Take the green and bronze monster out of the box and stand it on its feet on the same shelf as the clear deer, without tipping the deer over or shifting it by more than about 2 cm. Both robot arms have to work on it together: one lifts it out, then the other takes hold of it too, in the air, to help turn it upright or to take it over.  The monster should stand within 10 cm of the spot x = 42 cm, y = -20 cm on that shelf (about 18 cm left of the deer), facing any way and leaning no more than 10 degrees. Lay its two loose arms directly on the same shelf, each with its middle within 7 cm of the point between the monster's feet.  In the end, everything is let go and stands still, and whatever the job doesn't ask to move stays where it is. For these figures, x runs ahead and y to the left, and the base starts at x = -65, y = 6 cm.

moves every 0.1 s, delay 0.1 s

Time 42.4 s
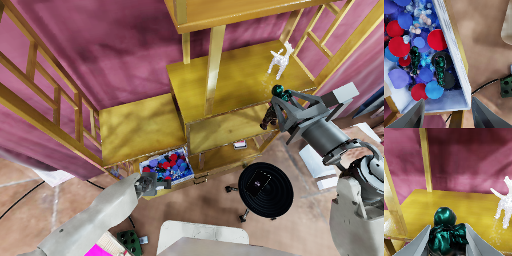C562 R550585317458511590591501542036e588644183 L452739302510598520499520402051e397630212 E506562

Re514498500 L490517512496499502500
L490519507495499502500
L492516505495499502500
L493513506496499501500
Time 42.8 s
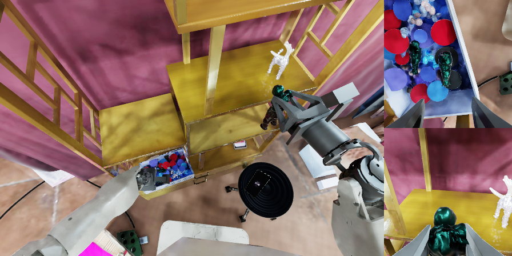C562 R550585317458511590591501542036e592644183 L449744306508599514499514401051e400633218 E506562

Re510499501 L495510507
Re513498501 L494508506498500501500
L494509504
L494509504498499502500
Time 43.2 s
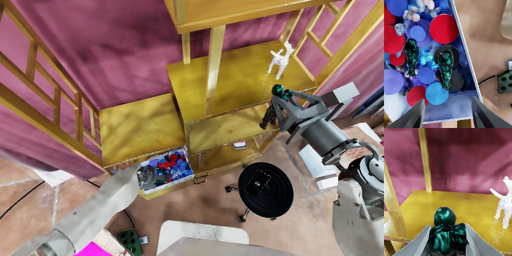C562 R550585318458511590591501542036e594643183 L448748308508599510499511401051e402634221 E506562

L494509504498499502500
Re510498501 L496506503
Re510498501 L496504502
L496503501
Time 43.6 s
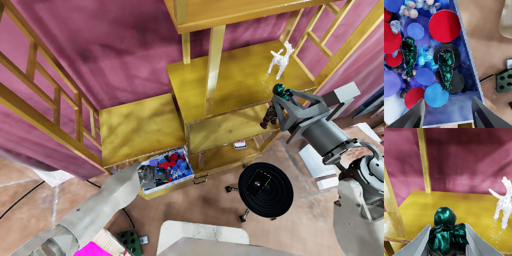C562 R550585318459510591591501541036e595643183 L448749309507599508499508400051e404635223 E506562

R500502499 L496503500
L496503500
L497503500
L497502500
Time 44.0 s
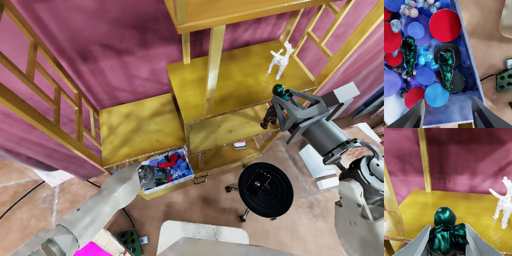C562 R550585318459511590591501542036e597642184 L447750309506599508499508400051e404635223 E506562

L498501501
L499501501
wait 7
L499502499
R493502514501500500500 L500502499500500500494
R486503527502500500500 L500502500500500500494
R484502534503500501500 L500502500500500500489
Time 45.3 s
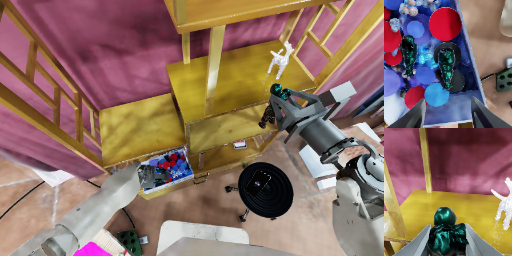C562 R548585320458511590591501542035e597643186 L447750309506599508499508400047e404635223 E506562

R487499535503501501500 L500502500500500500489
R487499535503501501500e496505538 L500502499500500500489
R486500535503500502500e497504537 L500502500500500500492
R486500535 L500509501500500500495
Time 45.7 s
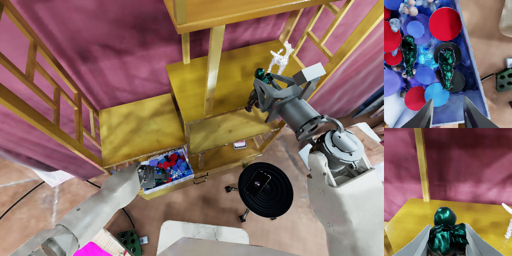C562 R541586333458507590591500542035e593645200 L447750309506599508499508400031e404635224 E506562

R486501535502501501500 L501517502
R485499534503501501500 L502521502
R483500533503500501500 L504518502
R486501534502500501500 L504514502
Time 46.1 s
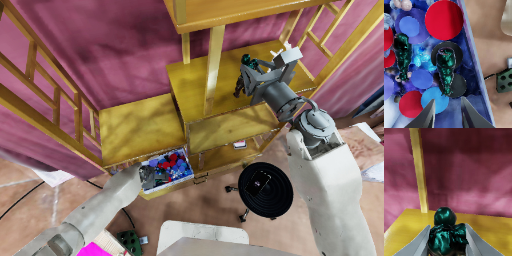C562 R534587347457503590590500543035e590646213 L447756309506600507499507400028e408637225 E506562

R488500531 L502511502
R492498521502501501500 L501508502
R494503516 L502508501
R494508513 L502508501
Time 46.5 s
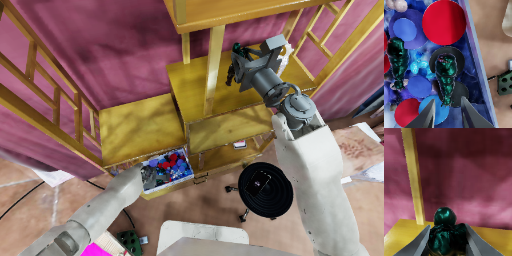C562 R531587356458501591591500542035e586646221 L447759310506600507500507400028e410638226 E506562

R494511513 L502508501
R497507509 L502505501
R499505505 L502506501
R500506503 L501507501
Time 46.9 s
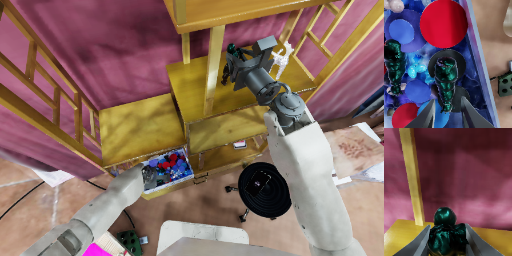C562 R529590359458501591591500542035e585646223 L447761310506600507500507400028e412639227 E506562

R500509503 L501508500
R499508502 L502506500
R500508502 L502506501
R500508501 L502508501
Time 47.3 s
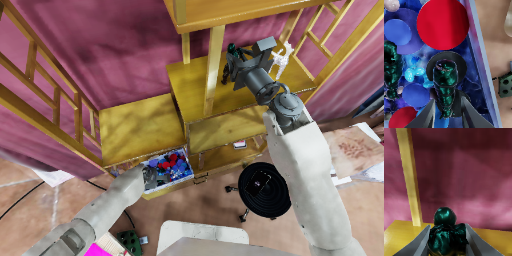C562 R529591360458500591591500542035e585646223 L447763310506600507500507400028e413639228 E506562

R500509501 L502508501
R500507500 L502506500
R500505500 L502503501
R500505500 L502502501
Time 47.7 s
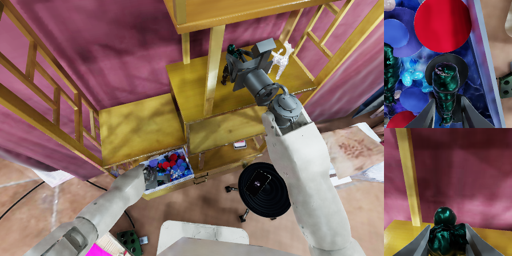C562 R529592360458500591591500542035e585646222 L447765310506600507500507400028e415640229 E506562

R500505500 L502502500
R500505500 L502502501
R500505501 L501502501
R500504501 L501502500
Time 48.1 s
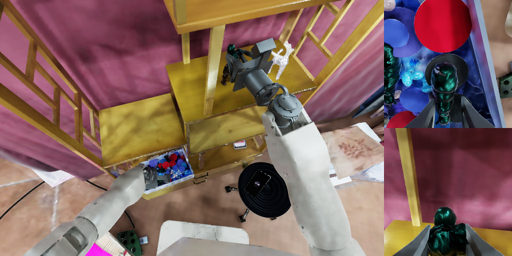C562 R529592360458500591591500542035e585646222 L447765310506600507500507400028e415640229 E506562

R500503500 L502502501
R499503500 L502502501
R499503500 L501502501
R499504500 L501502500
R500504500 L502502500
R500504500 L501502500
R500503500 L501502501
R499503500 L501502501
R499503500 L501502500
R499503500 L501502500
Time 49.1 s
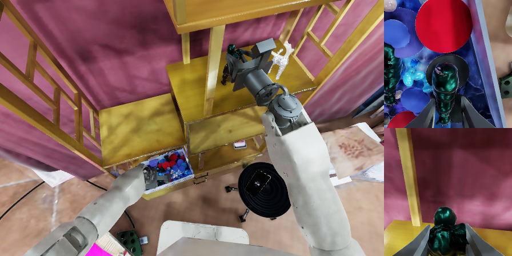C562 R529592360458499591591500542035e585646222 L447765310506600507499507400028e415640229 E506562

R500503500 L501502500
R500503500500499500522 L501502499500500499495
R500503500500499500522 L501502500500500500495
R500503500500500500514 L500502500500500500492
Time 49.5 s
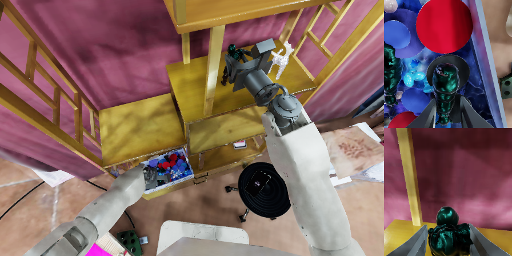C562 R529592360458500591591500542049e585646222 L447764310506600508499508400025e415640229 E506562

R501502501 L500502499500500500492
R500502501 L500502499500500500492
R500502501 L500502498499500500493
R500502501 L500502498499500500494
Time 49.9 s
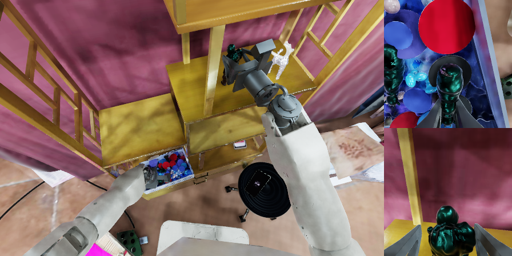C562 R529592360458500591591500542056e585646222 L447765311506599508499508400012e415640229 E506562

R500502501 L500502498499500500495
L500502499500500500495
L500502499500500500495
L500502498499500500506
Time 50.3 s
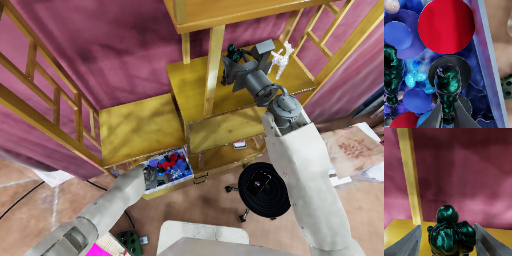C562 R529593360458500591591500542056e585646222 L447765311506599508499508400012e415640229 E506562

L500502499
L500502498
L500502498
L500502498
L500502498
L500502498
L500502498
L500502499
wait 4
R506501488 L499488498
R512501476 L498473498
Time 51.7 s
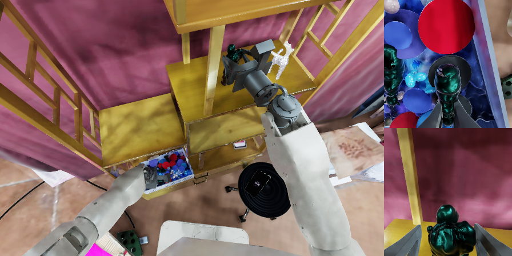C562 R529593360458500591591500542056e585646221 L448764311506599508499508400012e414640228 E506562

R515505467 L500464497502500500500
R516509467498499499500 L492463497503500501500
R510508477 L491476497
R510509477496498497500 L500478494505500500500
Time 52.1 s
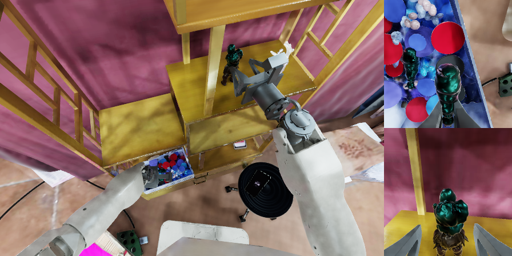C562 R534593349458500591591500542056e590646211 L450751309507599510498510401012e407637223 E506562

R511513472493496495500 L508473493509499499500
R514514467492496495500 L516469489511500498500
R515519467491496494500 L516472484510501499500
R512520466491495494500 L515472485511500499500
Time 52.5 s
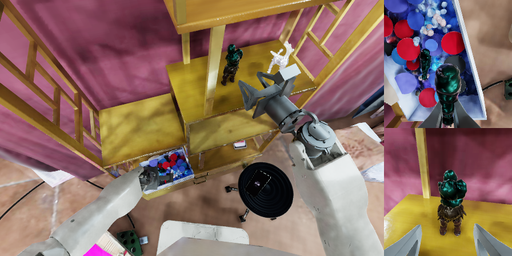C562 R539596339454510588589499546056e597644202 L455740307509597522500522402012e401633215 E506562

R512519466491495494500 L513469488512500499500
R509512479494497496500 L506481494507500500500
R506514479493496497500 L508481492507501500500
R505517473491495497500 L510475495510500500500
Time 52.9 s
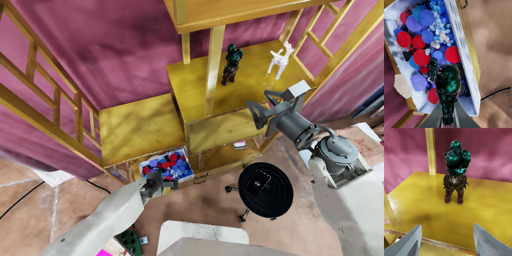C562 R543602328450522584586499551056e607640192 L461731302511593534501534406012e397630205 E506562

R509520467490495496500e535481478 L516467492513500498500
R506516478493496497500e532483486 L510482491507500499500
R502517482493496498500 L509483490505502500500
R499519481491495499500 L510475495508503500500
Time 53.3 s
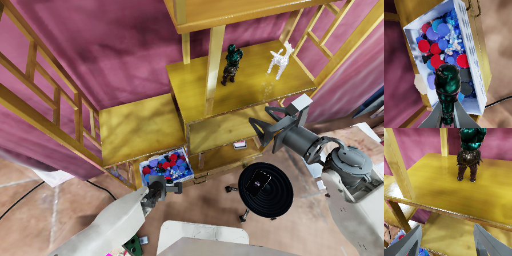C562 R544608319445532578582503557056e616634186 L466721299513588546501546411012e395628199 E506562

R497523477489494500500e521486490 L515465497511504499500
R498517484493496500500e524485495 L509479496506502500500
R498516488493496500500 L508481495504504500500
R494519487491495502500 L512475497506506500500
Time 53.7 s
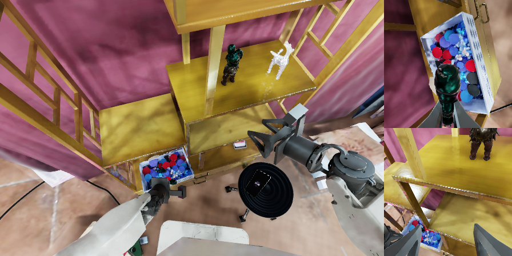C562 R543614312441540570579511561056e622630184 L471711298516583554499555416012e393625195 E506562

R489522484490494504500 L516465499508507500500
R494517490493496502500e518489502 L510479499505505501500
R493517491493496502500e521487506 L510480497504506501500e495496497
R493519490492495502500 L511474499505507501500e493495498
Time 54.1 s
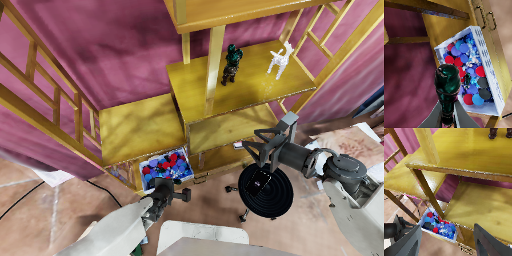C562 R539621307433544560573523564056e625628183 L477701297520578559492561421012e390623195 E506562

R491520491491495503500 L517466498506509500500
R491514492494496503500e513492507 L510479499504506500500
R491514493494496503500e517490510 L509479500504506501500
R494517493493495503500 L513474500505508501500
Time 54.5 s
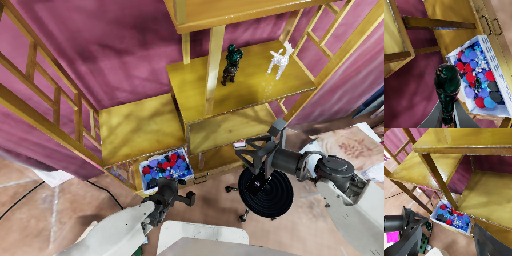C562 R534627302427547550567534566056e629625185 L482691295525575561484566426012e387621196 E506562

R492520492491495504500 L518465500507510501500
R492514493493497503500e511493510 L510476502505506500500
R491514492493496503500e514491513 L509478502504506500500
R494516493493495502500 L513474499505508501500
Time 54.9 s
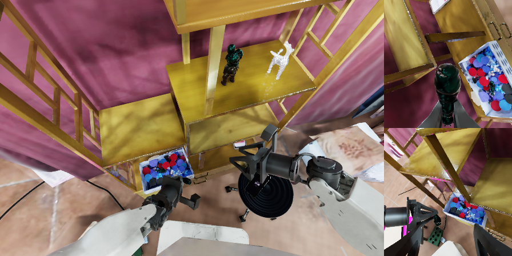C562 R530633299422547541561545566056e633623188 L488681294531571563478570433012e385619198 E506562

R494520495492495503500 L517467499506510501500e493496508
R492514494494497503500e508495511 L511476502505506500500e496499504
R490514492494496503500e510494513 L510478501504506500500
R493515493493495503500 L513474499505508501500
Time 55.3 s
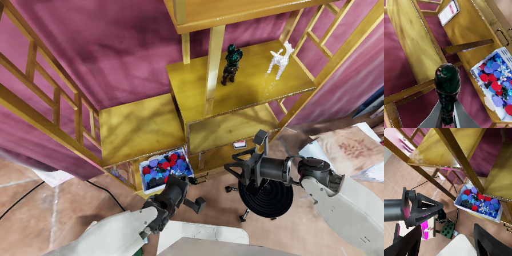C562 R526640295417547531554554564056e635621191 L494671293538567564471574439012e383618201 E506562

R493519495492495503500 L517465499507510501500
R494513496494497503500e505497512 L511476501505506500500
R488514491492496504500e505498514 L502492502
R491516492492495504500 L498501502
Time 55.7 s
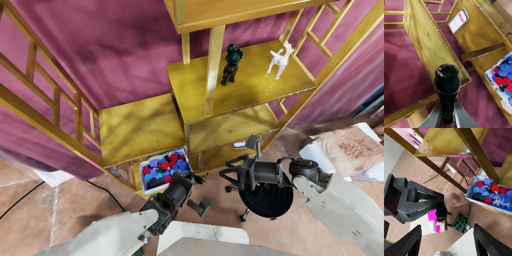C562 R522646292413545520547564561056e637620195 L499661293543563564465578447012e381617204 E506562

R493518496493495503500 L498501501
R495512497495497502500 L498500501
R492509494495497502500e505497513 L498501501
R493508494496497503500e508495516 L498501501
